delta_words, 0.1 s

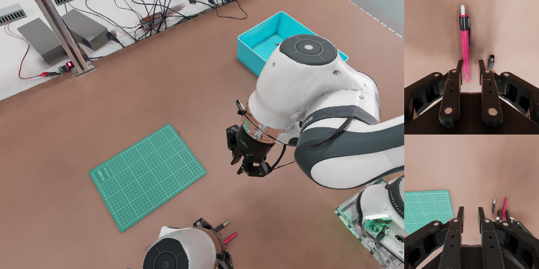R 90 587 227, -15 98 -9, 54 0 -84, 23. L 50 740 73, 29 94 19, -55 0 84, 23. Camera 764, 0 88 47, 100 0 0

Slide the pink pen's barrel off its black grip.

R left 2 down 2 tipaway 0 open 1 L left 22 up 44 near 6 tipaway 0
